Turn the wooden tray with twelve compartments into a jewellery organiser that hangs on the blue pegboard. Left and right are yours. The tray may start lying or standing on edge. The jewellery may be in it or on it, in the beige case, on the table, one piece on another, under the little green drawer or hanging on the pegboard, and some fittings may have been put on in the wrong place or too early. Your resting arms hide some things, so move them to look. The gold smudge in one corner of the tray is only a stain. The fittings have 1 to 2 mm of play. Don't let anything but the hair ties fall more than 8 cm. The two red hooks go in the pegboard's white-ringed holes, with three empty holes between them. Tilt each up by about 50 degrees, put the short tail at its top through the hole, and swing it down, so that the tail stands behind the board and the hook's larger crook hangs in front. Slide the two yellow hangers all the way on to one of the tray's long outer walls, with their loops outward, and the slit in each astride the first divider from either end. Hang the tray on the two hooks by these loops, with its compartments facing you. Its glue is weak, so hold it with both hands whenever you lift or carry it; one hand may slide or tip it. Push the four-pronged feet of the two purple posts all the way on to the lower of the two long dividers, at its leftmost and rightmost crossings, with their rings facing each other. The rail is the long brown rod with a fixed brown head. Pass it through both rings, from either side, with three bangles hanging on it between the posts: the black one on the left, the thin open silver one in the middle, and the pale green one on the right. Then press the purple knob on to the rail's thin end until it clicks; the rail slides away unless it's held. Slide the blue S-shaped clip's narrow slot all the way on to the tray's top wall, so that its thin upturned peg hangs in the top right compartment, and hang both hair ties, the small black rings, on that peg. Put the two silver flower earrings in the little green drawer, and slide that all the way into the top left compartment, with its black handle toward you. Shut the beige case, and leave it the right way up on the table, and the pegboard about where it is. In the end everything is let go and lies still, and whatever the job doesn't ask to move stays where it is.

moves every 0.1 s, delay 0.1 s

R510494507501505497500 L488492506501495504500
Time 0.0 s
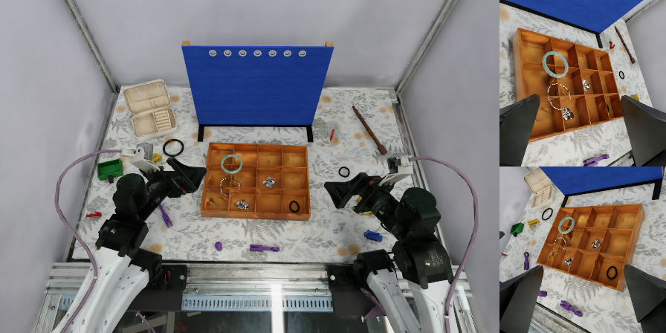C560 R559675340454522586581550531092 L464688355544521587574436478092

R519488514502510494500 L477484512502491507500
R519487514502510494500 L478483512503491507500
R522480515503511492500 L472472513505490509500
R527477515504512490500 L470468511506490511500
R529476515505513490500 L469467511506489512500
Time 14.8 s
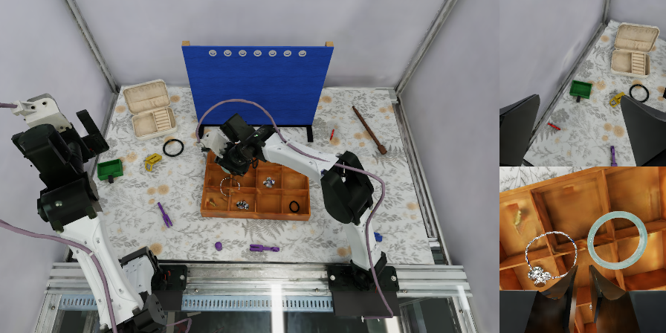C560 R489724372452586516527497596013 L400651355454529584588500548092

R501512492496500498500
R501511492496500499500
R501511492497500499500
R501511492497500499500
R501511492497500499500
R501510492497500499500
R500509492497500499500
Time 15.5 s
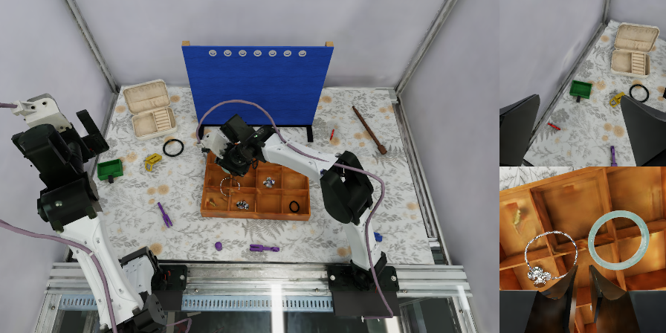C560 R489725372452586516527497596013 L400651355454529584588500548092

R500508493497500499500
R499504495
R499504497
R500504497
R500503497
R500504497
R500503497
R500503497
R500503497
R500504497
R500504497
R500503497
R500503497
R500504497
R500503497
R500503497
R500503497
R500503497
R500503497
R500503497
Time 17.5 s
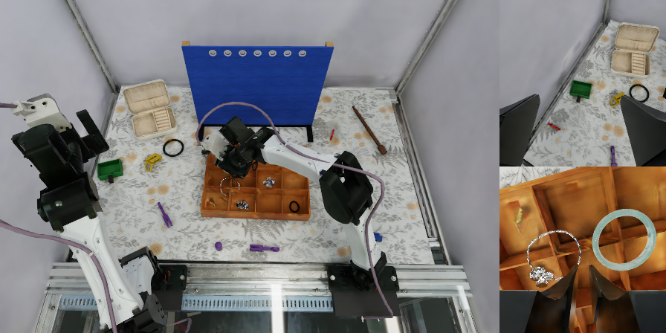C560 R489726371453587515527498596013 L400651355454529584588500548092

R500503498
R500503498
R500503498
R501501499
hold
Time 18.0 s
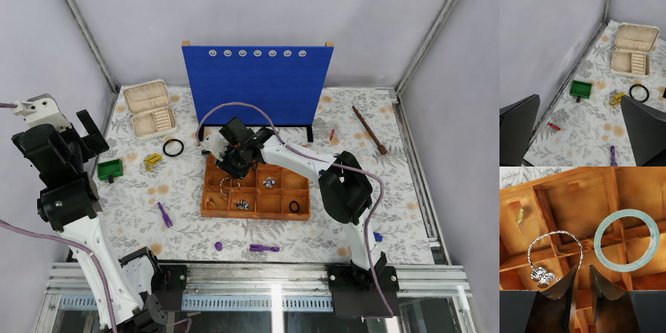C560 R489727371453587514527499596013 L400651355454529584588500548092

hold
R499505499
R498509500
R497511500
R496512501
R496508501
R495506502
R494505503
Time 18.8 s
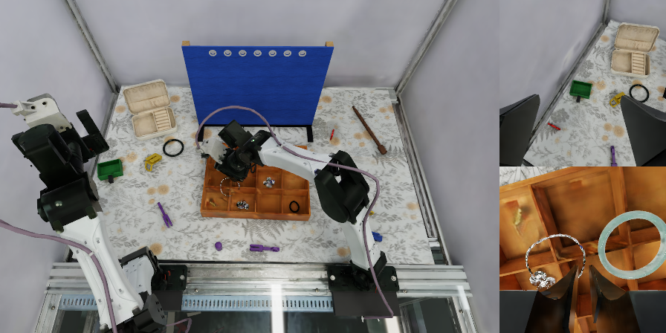C560 R489731370454588513527500596013 L400651355454529584588500548092

R494506503
R496505503
R497503503
R498500503
R498500503
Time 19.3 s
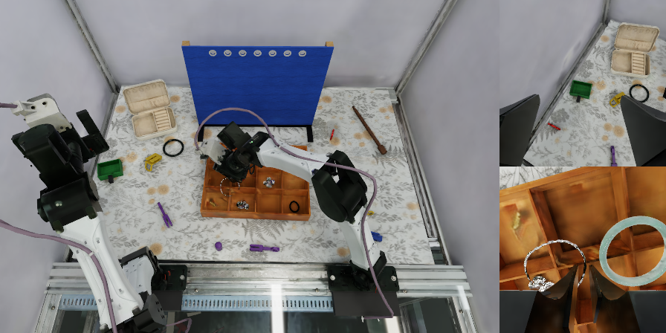C560 R488733370454588513527500596013 L400651355454529584588500548092

R498500503
R498500503
R498500503
R498500503
R498500503501500501487
R498500502501500501487
R498500503501500500494
R498501503
R499500503
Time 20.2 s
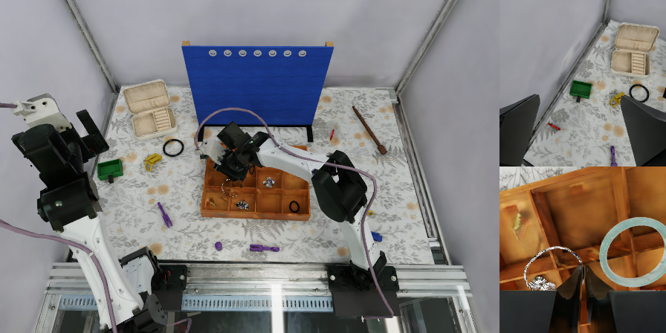C560 R488733370453587513527500596003 L400651355454529584588500548092

R499500503
R499500503
R499500503
R499500503
R499500503
R499500503
R499500502
R499500502
R499500502
R499500503
R499500502
R499500502
R499500502
R499500502
R499500502
R499500503
R499500502
R499500502
R499492502
R499483502
R488470503502500502498
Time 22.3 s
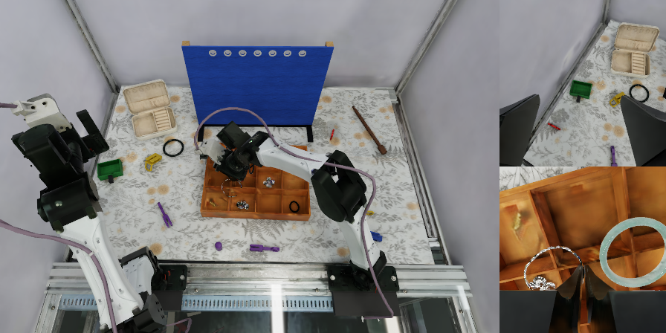C560 R487732371454588513527500596003 L400651355454529584588500548092

R479459503502500503498
R468463500502500504498
R463476495501500503498
R466491491499501501498
R467503489497502500498
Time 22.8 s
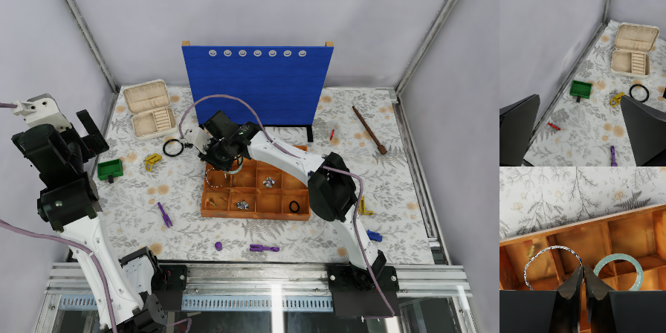C560 R472721373446582516524497597003 L400651355454529584588500548092

R467505490498502501498
R468502492499503503498
R467504491499503504498
R465506491500503505498
R465507492500503506498
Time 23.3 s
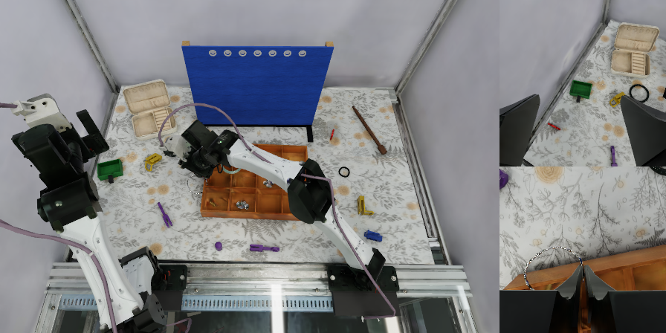C560 R458728369444582514524499597003 L400651355454529584588500548092

R470514494501502506498
R477516496501502506498
R482513500502503506498
R488507502502503504498
R493509503501503503498
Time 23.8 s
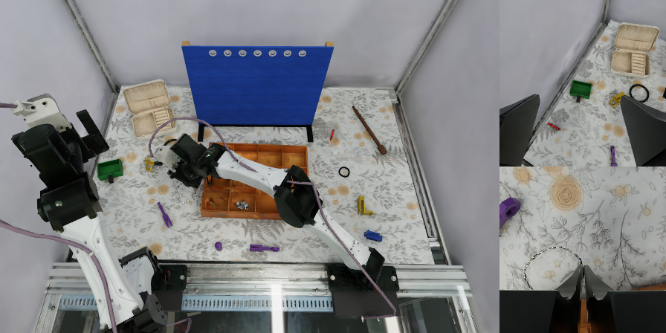C560 R449736367441579514524500597003 L400651355454529584588500548092

R497509502501502502498
R498509501
R499507501
R499504501
R499504501
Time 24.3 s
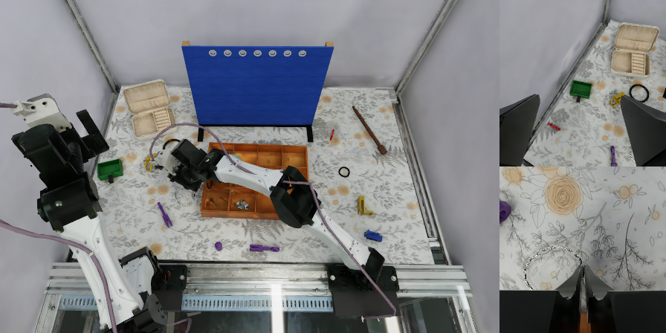C560 R448741367440579515524500597003 L400651355454529584588500548092

R500505500
R500504500
R500504501
R500504500
R501504500
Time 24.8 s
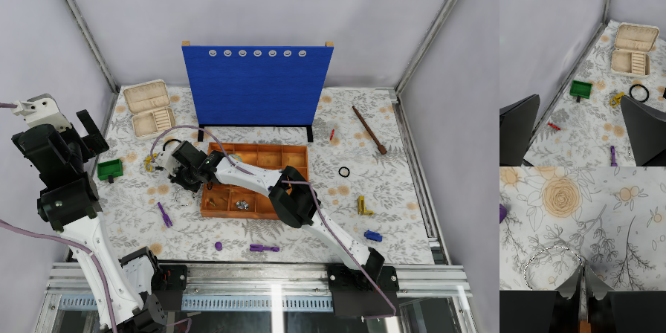C560 R448743367439578515524500597003 L400651355454529584588500548092

R503504499
R503504498
R504504498
R504504498
R504504498
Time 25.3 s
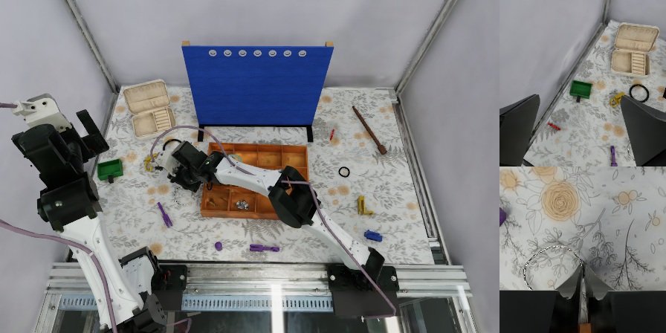C560 R447743368438577516524499597003 L400651355454529584588500548092

R505504498
R505504498
R504504498
R505504498
R505504498
R505504498
R505504498
R505504498
R505504498
R505504498
R506504497
R506504496498501497498
R506504496498501497498
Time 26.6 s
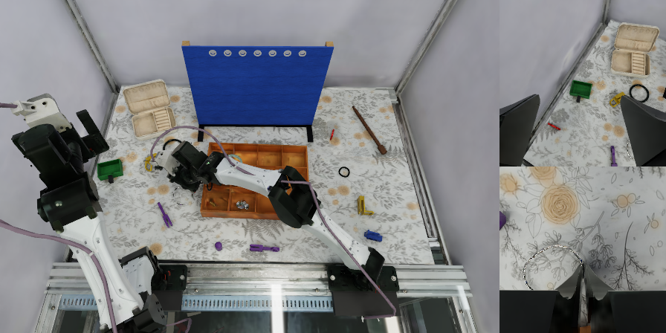C560 R446743368437576517525499597003 L400651355454529584588500548092

R507504496498501497498
R505503496499500498498
R503502497499499498498
R503502497499498498514
R504502497499499498510
R504502498500499498508
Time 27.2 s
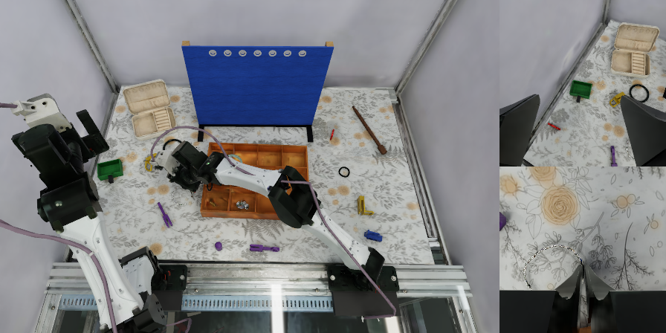C560 R446743368437576516525500597013 L400651355454529584588500548092

R504502499
R505502499
R504502499
R507493498
R509484497
R515472502500501498500 L507507511497505499500
R522460507500502498500 L515514523494509497500
R526453510500503498500 L520517529493512497500
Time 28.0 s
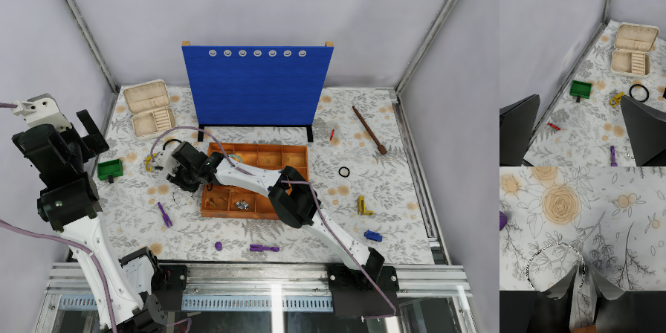C560 R447743367438577516525500597013 L401651356457530585589500545092

R529444517501505500500 L524521533491513496500
R531435526503507503500 L525520531491512497500
R533432531504509505500 L528519529492513497500
R525441525504507505500 L520510519495509498500
R526444522504507505500 L521509516495508499500
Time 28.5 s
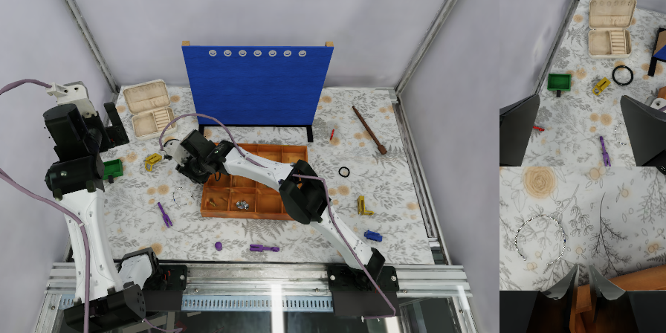C560 R458733374442579520532500595013 L410662369474545586596501529092

R528447519503507504500 L525510518495510498500
R534447520503508504500 L533515523493513498500
R526449517503507505500 L524510517495509498500
R529446521504508505500 L526510516495509499500
R532445520504509505500 L529508515495510499500
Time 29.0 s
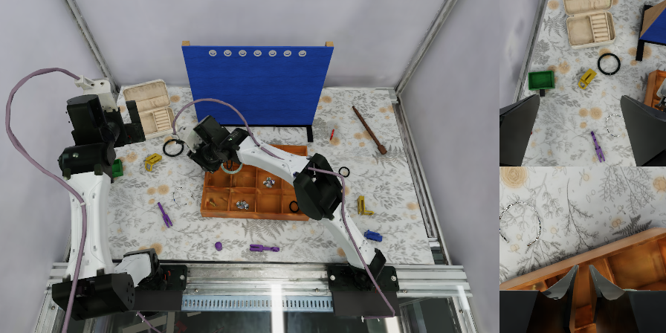C560 R467725380443578525540500592013 L419670376485553583599501517092

R538446519504509504500 L536512518494512498500
R531452515504508504500 L527509514495508499500
R532450516504508505500 L527511511495508499500
R534450515504509505500 L531510510495509499500
R541451514503510504500 L537514512494511499500
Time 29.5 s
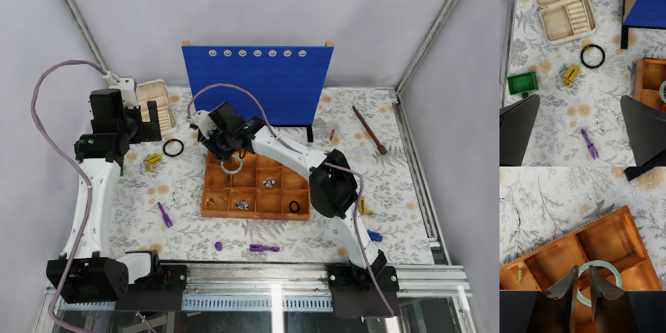C560 R477717385445577531548499588013 L430676381497560580600501503092

R533454512504508504500 L528511510495508499500
R535452512505508505500 L528512509495507499500
R537453510505508505500 L531510508495508499500
R544454510504510504500 L539514509494510499500
R534456510504508505500 L530510508495507499500
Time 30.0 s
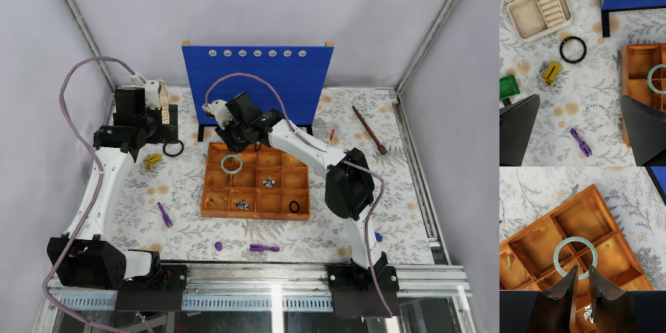C560 R490710389447577537556499583013 L442684385506568573599501490092

R536456509505509505500 L529512505495507499500
R539458505504509504500 L531511504496507499500
R545459504504510504500 L539514503495509499500
R536460505505508504500 L532511504496507499500
R539460505505509504500 L531513503496507500500
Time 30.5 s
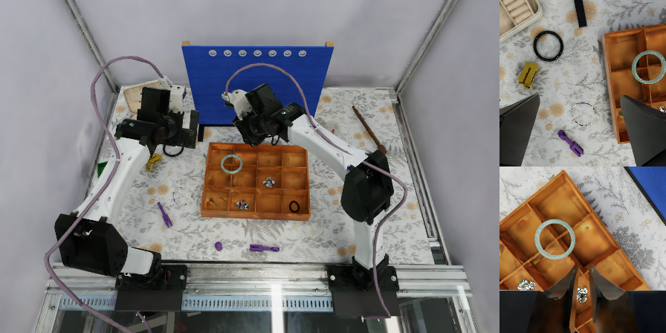C560 R503702392450575543565499576013 L454693385514575565598501478092

R540461502505510504500 L532512502496507500500
R547463500504511503500 L539516502495509500500
R538466500504509503500 L531511502496507500500
R540464499505510503500 L530512501497506500500
R541467496505510503500 L531512500497506500500
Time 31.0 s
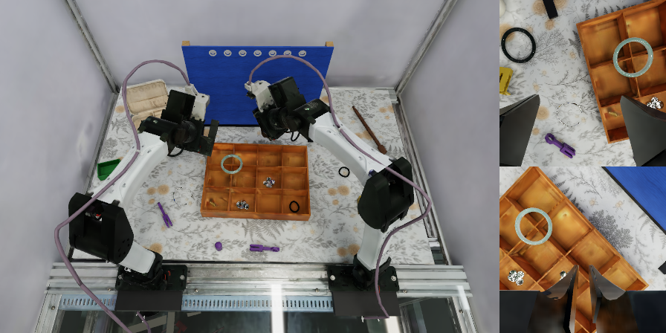C560 R516696393454573550572499569013 L464701384518580557595501468092

R548469494504511503500 L538516498496508500500
R539469496504509503500 L530514499497506500500
R540468496505510503500 L528515498497506500500
R540471492505510503500 L529515497497506500500
R547474488504512502500 L535521494496508501500
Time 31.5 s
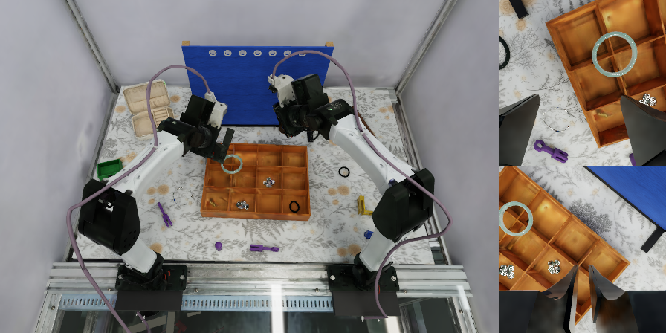C560 R529692392458572555579499561013 L475708383522583551591501459092

R538474491504510502500 L528519495496506501500
R539473491505510502500 L522518496496504500500
R540476488505511502500 L517515498498502500500
R547480483504512502500 L519518498498503500500
R539479487504511502500 L517517496498503500500
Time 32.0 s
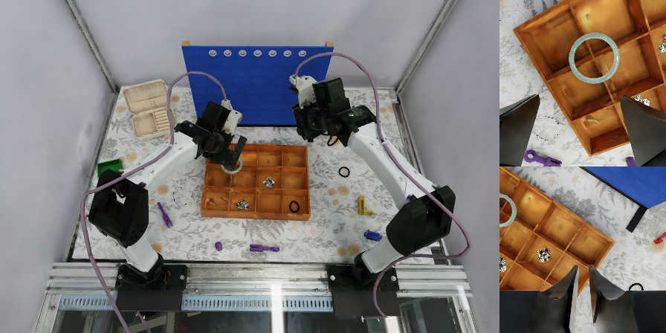C560 R543689388465571561586499550013 L483715381524586546588501452092

R538478486505511502500 L510513496
R538482483505511502500 L504507496
R544487478504513502500 L503504497
R536484484505511502500 L502504496
R535483483506511502500 L502505496
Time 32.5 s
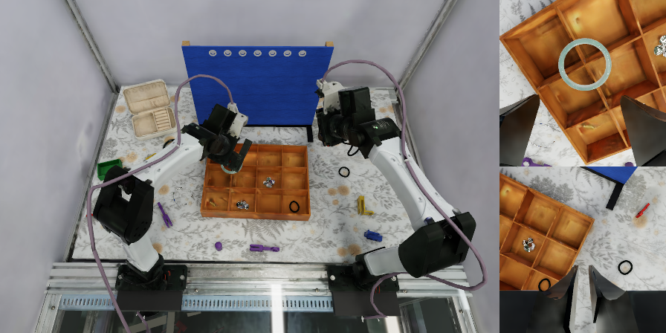C560 R558686382473569567593499538013 L485717381525586545587501450092

R535486480505511501500 L502505496
R542491475504514501500 L502505496
R534488482505512501500 L501505495
R532489480505512501500 L501505495
R532494477504512501500 L501505495
